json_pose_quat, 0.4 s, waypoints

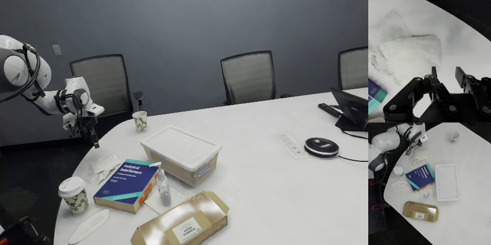R 633 391 89, -1 0 -100, 50 87 0, 39. Camera 124 -536 636, 72 52 -45, 54 -84 -10
{"arm": {"position": [0.633, 0.391, 0.089], "rotation": [0.004, -0.259, -0.966, 0.000], "gripper": 0.039}}

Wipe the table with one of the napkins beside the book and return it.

{"arm": {"position": [0.632, 0.390, 0.012], "rotation": [0.002, -0.257, -0.966, 0.002]}}
